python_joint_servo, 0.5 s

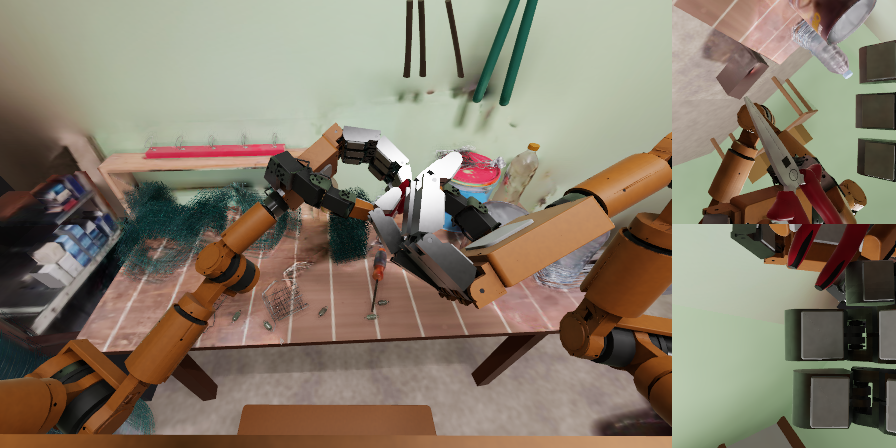R joints 150 -79 -84 -108 -59 -114 46, 399 -110 406, 83 39 40, 55 -66 -50, 16, tips -135 -53 130, -148 -103 118, -85 -98 113, -65 -123 101. L joints -113 -87 -57 96 -113 -15 -149, 431 -61 350, -70 -61 -38, 72 -60 -35, 74, tips -133 53 134, -167 136 128, -142 165 127, -114 188 115. Torso joints 390. Base. Head 0 43. Camera 84 2 627, 73 0 -68, 0 -100 0
right.servo_j([2.621, -1.376, -1.475, -1.889, -1.027, -1.984, 0.807])
right.gripper.move(0.016)
right.move_thumb(-0.135, -0.053, 0.130)
right.move_index(-0.148, -0.103, 0.118)
right.move_middle(-0.085, -0.098, 0.113)
right.move_ring(-0.065, -0.123, 0.101)
left.servo_j([-1.973, -1.524, -0.994, 1.677, -1.977, -0.265, -2.598])
left.gripper.move(0.074)
left.move_thumb(-0.133, 0.053, 0.134)
left.move_index(-0.167, 0.136, 0.128)
left.move_middle(-0.142, 0.165, 0.127)
left.move_ring(-0.114, 0.188, 0.115)
torso.move(0.390)
base.move(0.000, 0.000, 0.000)
head.move(0.000, 0.750)

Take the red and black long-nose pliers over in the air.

right.gripper.move(0.014)
right.move_thumb(-0.136, -0.053, 0.130)
right.move_index(-0.148, -0.104, 0.118)
right.move_middle(-0.085, -0.097, 0.113)
left.servo_j([-1.975, -1.517, -0.942, 1.686, -2.041, -0.214, -2.535])
left.gripper.move(0.073)
left.move_thumb(-0.133, 0.054, 0.134)
left.move_index(-0.166, 0.136, 0.128)
left.move_ring(-0.114, 0.187, 0.115)
